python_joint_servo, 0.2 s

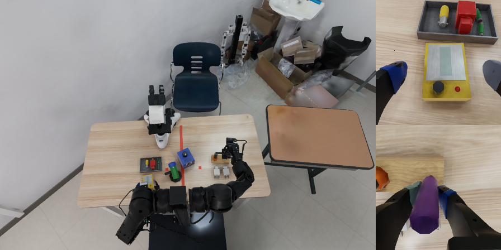R joints 40 40 -46 55 61 -10 -55, 337 -287 69, 14 -2 -99, -9 -100 1, 19. L joints 29 -27 23 81 -39 20 -31, 199 224 53, 90 13 -42, 14 -99 1, 88. Camera -182 -38 1380, 51 0 -86, -4 -100 -2
right.servo_j([0.695, 0.696, -0.803, 0.968, 1.061, -0.180, -0.958])
right.gripper.move(0.019)
left.servo_j([0.509, -0.473, 0.396, 1.411, -0.684, 0.356, -0.548])
left.gripper.move(0.088)

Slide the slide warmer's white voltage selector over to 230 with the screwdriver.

right.servo_j([0.672, 0.718, -0.794, 1.015, 1.069, -0.206, -0.941])
right.gripper.move(0.000)
left.servo_j([0.479, -0.460, 0.404, 1.362, -0.683, 0.337, -0.562])
